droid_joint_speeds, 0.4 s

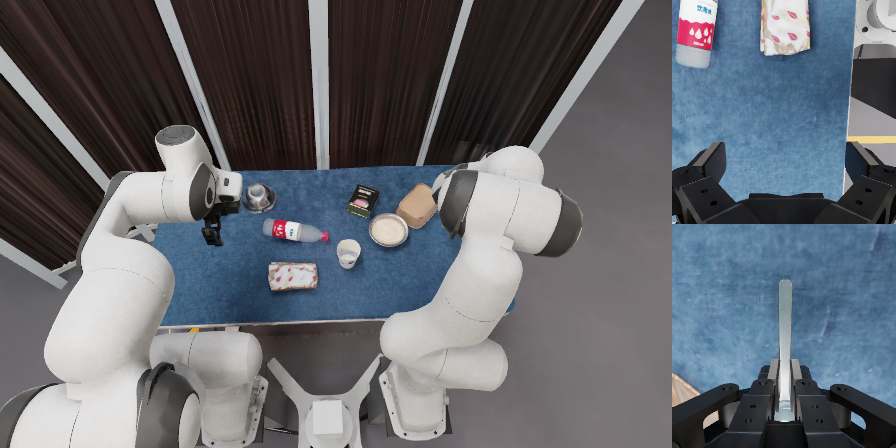R joints -20 16 -5 -135 4 152 14, 464 -473 81, 1 0 -100, -100 -3 -1, 7. L joints 1 -40 0 -153 0 112 46, 333 252 318, -1 0 -100, -100 0 1, 85. Camera -171 -18 1139, 52 -3 -85, -4 -100 1

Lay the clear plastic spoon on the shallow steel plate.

[-0.07, -0.38, -0.09, -0.38, -0.21, 0.03, 0.02, 1.00, 0.00, 0.00, 0.00, 0.00, 0.00, 0.00, 0.00, 0.00]
